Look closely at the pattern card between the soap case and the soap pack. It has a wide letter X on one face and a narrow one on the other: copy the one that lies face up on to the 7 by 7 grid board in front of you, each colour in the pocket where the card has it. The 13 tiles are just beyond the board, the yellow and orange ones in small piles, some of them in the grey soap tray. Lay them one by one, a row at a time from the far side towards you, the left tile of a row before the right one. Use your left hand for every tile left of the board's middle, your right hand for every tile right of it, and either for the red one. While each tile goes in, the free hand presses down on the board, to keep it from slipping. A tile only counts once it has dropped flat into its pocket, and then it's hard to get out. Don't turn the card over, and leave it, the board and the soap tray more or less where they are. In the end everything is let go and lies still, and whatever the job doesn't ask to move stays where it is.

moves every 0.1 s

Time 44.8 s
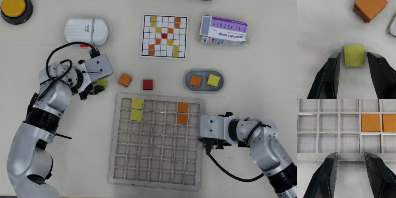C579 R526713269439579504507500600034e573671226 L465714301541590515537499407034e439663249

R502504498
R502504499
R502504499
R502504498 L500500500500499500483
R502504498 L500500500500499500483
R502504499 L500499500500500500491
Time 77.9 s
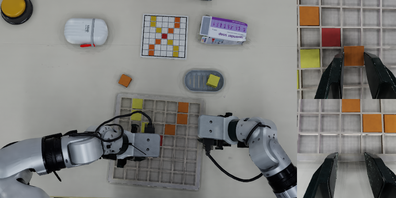C579 R526713269439579504506500600034e572672225 L495711257550586488492492401024e433658247

R503504500 L500503498
R503504500 L499502498
R503504500 L499502498
R503504500 L499502498
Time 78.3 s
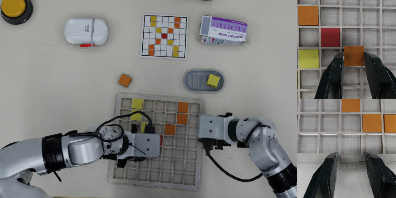C579 R526713269439579504506500600034e572672225 L495711256550586488492491401024e433658247

R503504500 L499502499
R503504500
R503504500
R503504500
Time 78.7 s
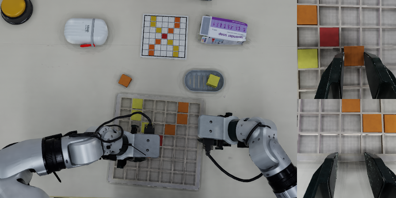C579 R526713269439579504506500600034e572672225 L495712256551585488492491401024e433658246

R503504500
R503504500 L500501500
R503504500 L500502500500501500490
R503504500 L500503500
R503504500 L501503499
R503504500 L501502499
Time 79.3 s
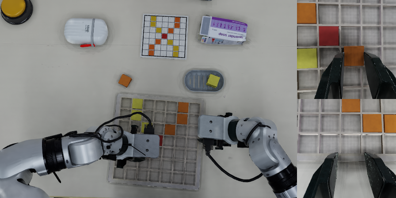C579 R526713269439579504506500600034e572672225 L494713256550586488491491401024e433658246

R503504500 L501501500
R503504500 L500501502
R503504500 L499501502
R503504500 L499500503
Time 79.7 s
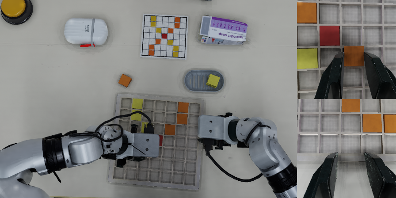C579 R526713269439579504506500600034e572672225 L494713256551585487491491401024e433658246

R503504500 L498500504
R503504500 L497500503
R503504500 L497500503
R503504500
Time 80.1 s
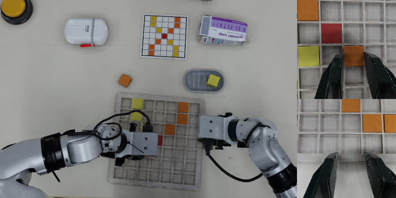C579 R526713269439579504506500600034e572672225 L494713257551585487491491401024e433658246

R503504500
R503504500
R503504500
R503504500
R503504500
R503504500
R503504500
R503504500 L500500500500500501514
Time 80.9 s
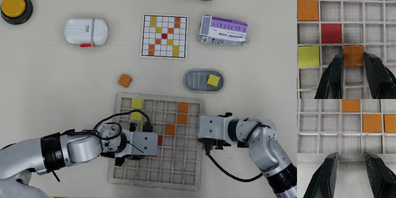C579 R526713269439579504506500600034e572672225 L494713257550585487491491401026e433658246

R503504500 L500500500500500501510
R503504500 L500497500500500500505
R503504500 L502494498
R503504500 L496492500
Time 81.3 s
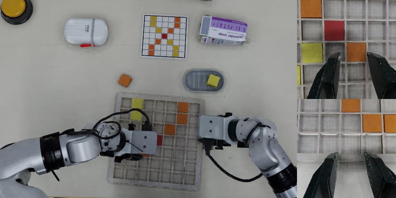C579 R526713269439579504506500600034e572672225 L492712258549586489491492401034e432657245

R503504500 L490490502501500497500
R503499500 L470492507503500494500
R503494500 L456495512505501490500
R505485507499502498500 L461499512506501491500
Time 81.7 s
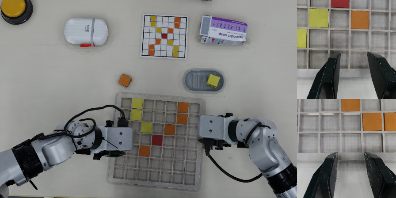C579 R527712269441580504508501600034e572672227 L479711261554584493495495400034e425651237

R506477515500503497500 L476499510506503492500
R511478537499509494500 L491500505503503495500
R516485554498515492500 L496502503501501497500
R521496564496519489500
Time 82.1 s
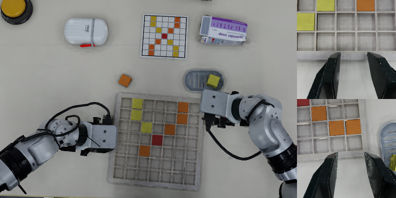C579 R529704284446583510518500598034e570668237 L475712263558581495492499400034e423650234

R524504564495520488500 L501501499
R522508548495516490500 L502500499
R519509532496511492500 L502500498
R513507515498506495500
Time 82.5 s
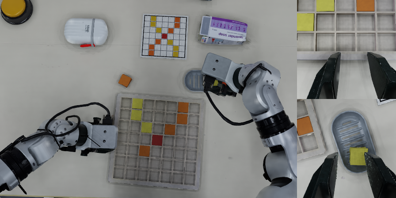C579 R534707299456589513534503594034e563665249 L475712263558581495492499400034e423650234

R507504508501502497500
R504501505
R502499504
R502497504
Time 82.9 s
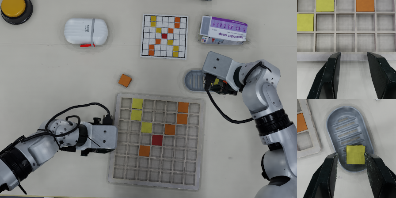C579 R535708300457589513534503594034e562665250 L475712263558581495492499400034e423650234

R502497504
R502496504
R502496504
R501497504
R501497503
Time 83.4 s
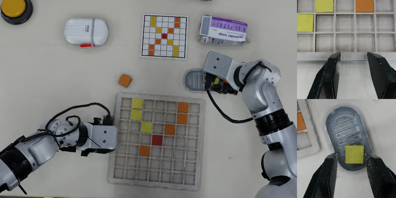C579 R535708300458590514534502594034e562665250 L475712263559581495492499400034e423650234

R501498502
R500498501
hold
hold
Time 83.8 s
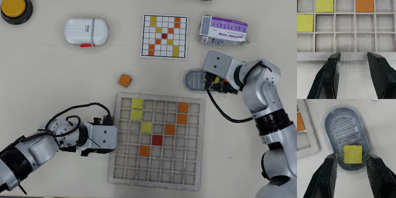C579 R535707301458590515535501594034e562665250 L475712263559581494492499400034e423650234

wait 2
R501500501 L499500500
L498500501
R501502502499501500500 L498502501
R501504502 L499503501
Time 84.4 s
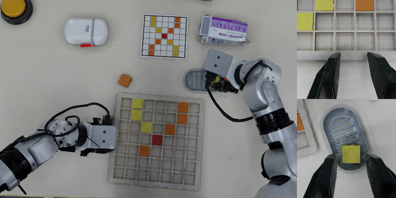C579 R535707302458590515535501594034e561664250 L475712263558581495492499400034e423650233

R501507501 L500506501
R499509499 L501507500
R499509499 L500508500
R499509498 L499507500
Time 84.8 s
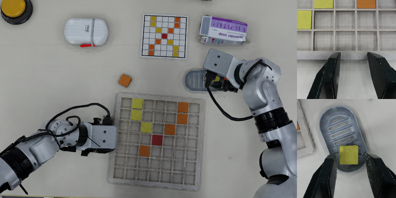C579 R535709302458589516536501593034e561665251 L475714263559581495492499400034e423652234

R500508498 L500505500
R499506497 L499504498
R499505497 L498504498
R499505497 L498504498
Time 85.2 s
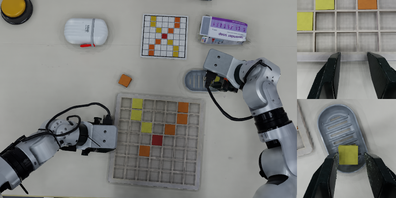C579 R536709302458589516536501593034e561665250 L475714263559580495492500400034e424652234

R499504497 L498504498
R499504497 L498504498
R499503498 L498504498
R499502499 L498504498
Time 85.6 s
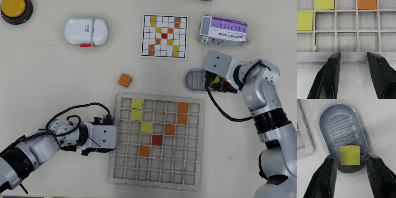C579 R535710302458590515535501593034e561665250 L475714263559580495492500400034e424652234

L498504498
L498504498
L498504498
L498504498
R500500500500500500483 L498504498
R500500500500500500483 L498504498
R500500500500500500491 L498504498
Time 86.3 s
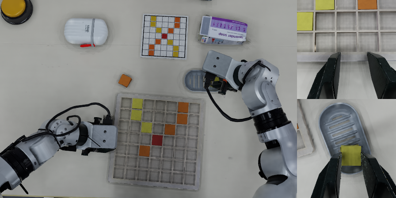C579 R535710302458590514535501594024e561665250 L475714263559580495492500400034e424652234

R500500500500500500493 L498504498
R500497500500500500493 L498504498
R500495500500500500493 L498504498
R497493495 L498504498
R494491491500498501490 L498504498
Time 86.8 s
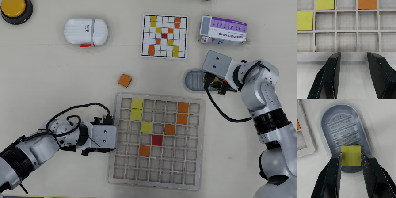C579 R535710301458590514535501594024e561666249 L475714263559580495492500400034e424652234

R484493476500495502490 L499504498
R475495464499493503504 L498504498
R464495451499491504500 L498504498
R459493445499490505490 L498504498
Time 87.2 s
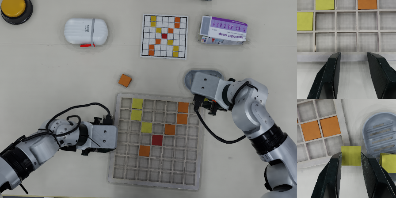C579 R526710286455589508527505596024e564669244 L475714263559580495492500400034e424652234

R457493440499489505490 L498504498
R457494438499488505504 L498504498
R459496441499489505500 L498504498
R463498445498490504490 L498504498
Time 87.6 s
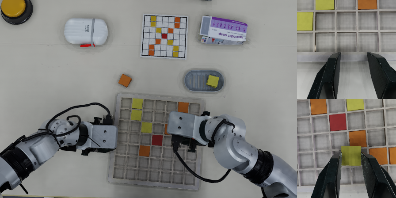C579 R512708265449586499513508599024e564675238 L475714263559580495492500400034e424652234

R474499459499492502490 L498504498
R482501469499494501504 L498504498
R492505482 L498504498
R496508490499499500490 L498504498
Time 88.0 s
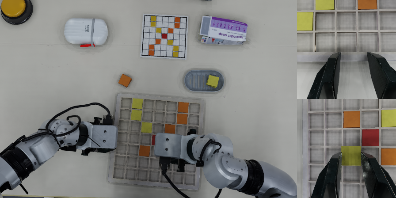C579 R506708256447585496507509599024e561678237 L475714263559580495492500400034e424652234

R499509496 L498504498
R499508498500500500504 L498504498
R500506498 L498504498
R499503497499499500490 L498504498
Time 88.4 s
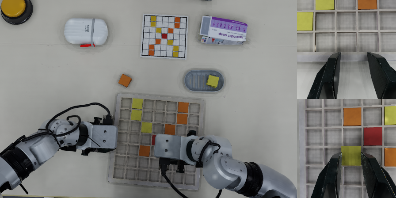C579 R506710256448585496507509599024e561678236 L475714263559580495492500400034e424652234

R499501497 L498504498
R499501497499499500504 L498504498
R499501498 L498504498
R499501498499500500490 L498504498
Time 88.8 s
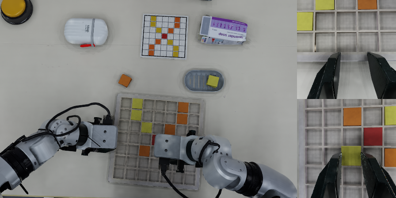C579 R506711256448585496507509599024e561678236 L475714263559580495492500400034e424652234

R500501498 L498504498
R500501498499500500504 L498504498
L498504498
R500500499500500500490 L498504498
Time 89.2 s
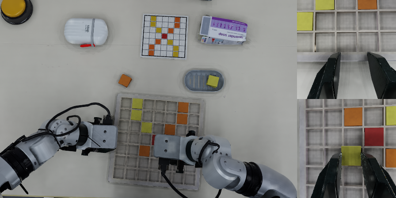C579 R506711255448585496507509599024e561679236 L475714263559580495492500400034e424652234

R500502499 L498504498
R500503499500500500504 L498504498
R500504500 L498504498
R500504501501500500490 L498504498
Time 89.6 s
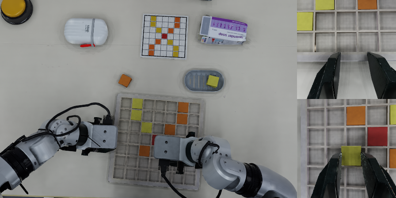C579 R506712254448585495506510599024e561679235 L475714263559580495492500400034e424652234

R500503501 L498504498
R501501502501501500504 L498504498
R502500503 L498504498
R502500504500501500490 L498504498
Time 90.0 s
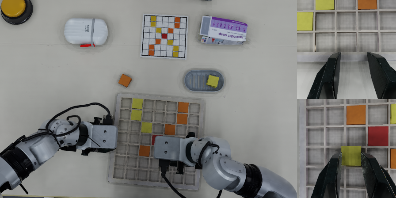C579 R506712255447585495507510599024e561679234 L475714263559580495492500400034e424652234

R503500506 L498504498
R504500506500500500504 L498504498
R504500504 L498504498
R503500503 L498504498
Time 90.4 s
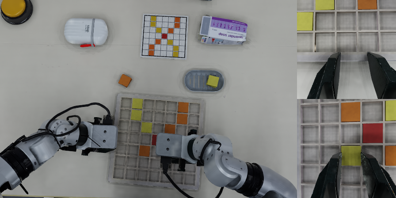C579 R507712256448585495507509599024e562679234 L475714263559580495492500400034e424652234

R501500501501500500490 L498504498
L498504498
R501500501500501500504 L498504498
L498504498
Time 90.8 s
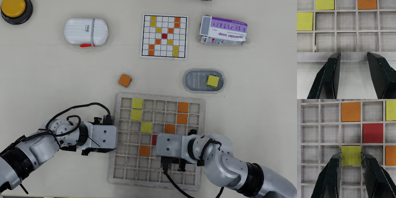C579 R507713256448585495506509599024e562679234 L475714263559580495492500400034e424652234

L498504498
R501500501500500500490 L498504498
L498504498
R501500501500500500504 L498504498
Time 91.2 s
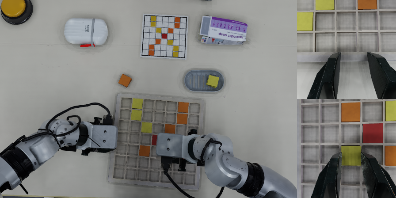C579 R507712256447585495506510599024e562679234 L475714263560580495492500400034e424652234

L498504498
L498504498
R501500500500501500514 L498504498
R500500500500501500510 L498504498
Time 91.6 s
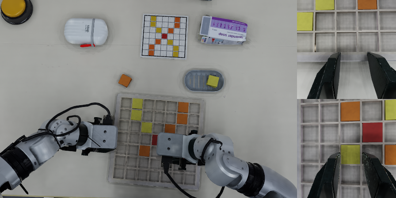C579 R507712256447585495507510599031e562678234 L475714263560580495492500400034e424652234

R500497500500500500505 L498504498
R499494500 L498504498
R505491500502499501500 L498504498
R511490500502499502500 L498504498
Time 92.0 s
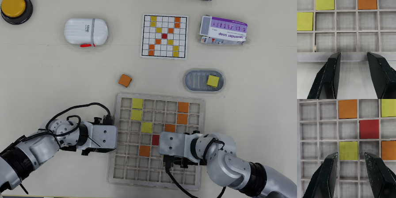C579 R509711257448585497508509599034e564677233 L475714263560580495492500400034e424652234

R531492502505500505500 L498500498
R547494504508499508500 L498496498
R542496507509499508500 L499489501499497502500
R527494512510498507500 L501482505499495501500
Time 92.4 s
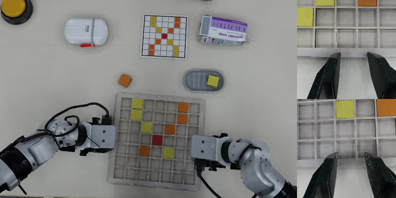C579 R524711257443582502509504599034e573672219 L474712263557582496494499400034e423651234

R511497509507498505500 L506483516499486501500
R505500504503499502500 L507487525498478502500
L507493535497468503500
L507496541497463504500
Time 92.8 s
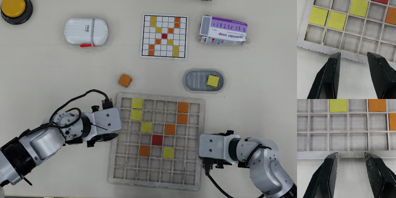C579 R526711259441581505508500600034e574671217 L477708273554584510522498403034e425651238

L506499546496458505500
L504499549496456506500
L502498547495456506500
L501497545496458506500
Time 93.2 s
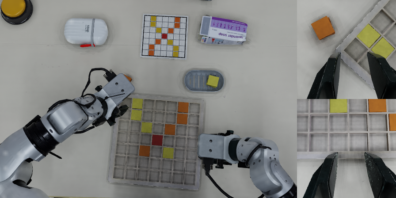C579 R526711259441581504508500600034e574671217 L480709289537588531567498426034e434657247

L500496540496463505500
L500496535497468504500e533512518
L498497524499479502500e522508511
L499498515500487500500
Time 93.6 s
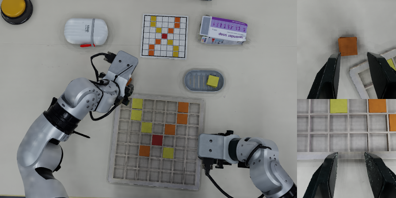C579 R526711259441580504508500600034e574671217 L480710299520590537588500452034e444662254

L498498509501494500500
L503500505
L503498504
L504497504
